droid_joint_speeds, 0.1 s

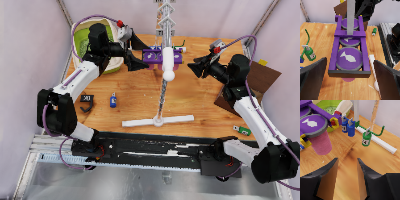R joints 12 60 45 9 -34 -4, 324 -136 294, 68 73 -9, 73 -68 0, 31. L joints -13 82 63 17 74 1, 310 64 331, 5 -100 -1, -100 -5 3, 87. Camera -193 27 921, 46 2 -89, 6 -100 1

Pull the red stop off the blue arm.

[-0.16, 1.21, 0.75, 0.47, -0.21, -0.05, 0.66, 0.10, -0.11, -0.06, -0.10, 0.02, 0.05, 0.00]
